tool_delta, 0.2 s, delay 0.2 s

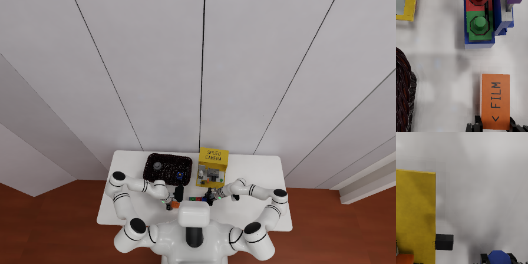R 57 1377 346, -50 86 -1, 0 -2 -100, 28. L -152 1399 325, 9 100 -1, -4 -1 -100, 39. Camera 1435, 1 85 52, 100 -1 0

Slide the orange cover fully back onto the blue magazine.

R491498479501501499472 L537479440501500496461
